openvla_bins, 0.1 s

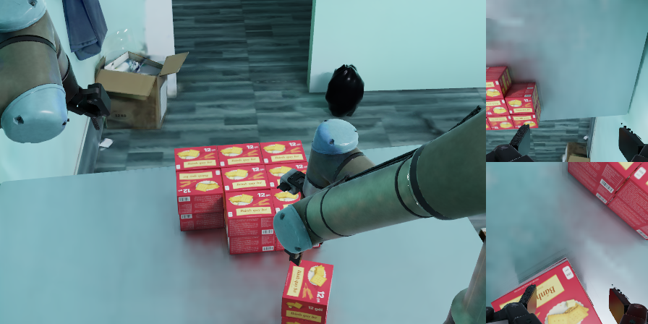R 132 181 1330, -10 72 69, 68 -46 58, 74. L -285 -63 1063, -2 41 91, -100 3 -4, 87. Camera 1137, 0 -78 -62

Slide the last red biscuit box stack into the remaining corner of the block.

140 136 121 129 111 114 217 128 128 128 128 128 128 255
